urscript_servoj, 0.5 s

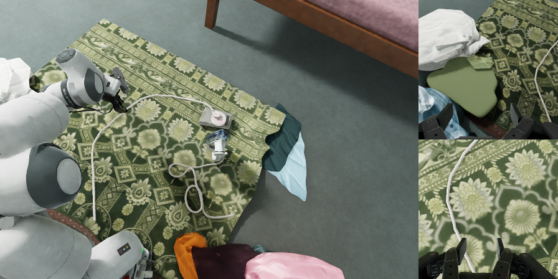R joints 33 23 -26 -109 -6 132 77, 635 -185 166, 7 -25 -97, -91 -42 4, 53. L joints 7 -64 4 -161 -3 126 10, 353 275 396, 50 -2 -87, -1 -100 1, 89. Camera 103 -461 1050, 38 -13 -92, -5 -99 12
servoj([0.5761, 0.4100, -0.4589, -1.9051, -0.1039, 2.3091, 1.3457]) # right
rq_move(104) # right
servoj([0.1197, -1.1147, 0.0613, -2.8065, -0.0470, 2.2035, 0.1717]) # left
rq_move(0) # left

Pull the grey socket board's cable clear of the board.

servoj([0.7418, 0.2431, -0.6133, -2.0005, -0.4174, 2.1685, 1.7660]) # right
rq_move(81) # right
